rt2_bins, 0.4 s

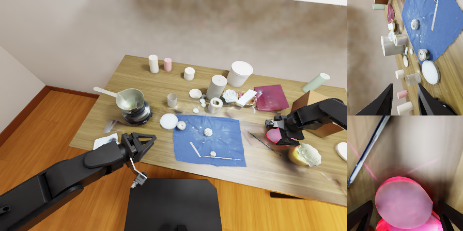R 451 -464 18, 0 1 -100, 99 -14 -1, 84. L 364 91 159, 53 -75 -39, -23 31 -92, 31. Base. Camera 216 27 579, 51 -2 -86, 1 -100 2

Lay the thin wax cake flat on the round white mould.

0 128 129 128 128 128 128 104 128 128 128 128 128 128 177 128 128 128
